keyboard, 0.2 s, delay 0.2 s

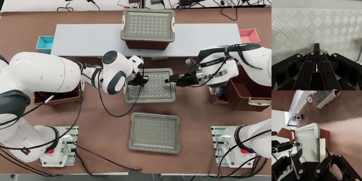R 176 907 351, -76 65 4, 65 76 -1, 88. L 20 892 341, 40 92 0, 92 -40 2, 1. Camera 1036, -2 95 32, 100 3 0

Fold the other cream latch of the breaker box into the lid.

R> a2 r8 L> x1
